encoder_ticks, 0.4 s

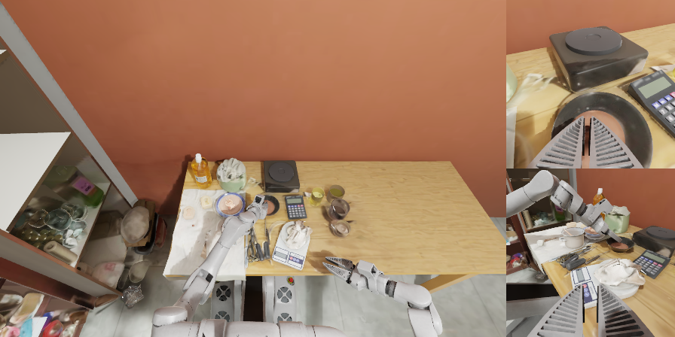R joints -149 -43 58 -119 42 -8 68, 312 -321 176, 51 72 -47, 82 -57 0, 19. L joints 59 3 29 -94 -30 63 20, 684 -53 49, 70 -30 -64, -39 -92 0, 8. Camera -44 -5 1241, 64 2 -77, 2 -100 0
350,1558,2709,690,2521,1960,2823,19,2719,2087,2379,976,1710,2770,2271,8

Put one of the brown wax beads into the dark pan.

350,1558,2709,690,2521,1960,2823,20,2715,2084,2391,1015,1720,2732,2260,5
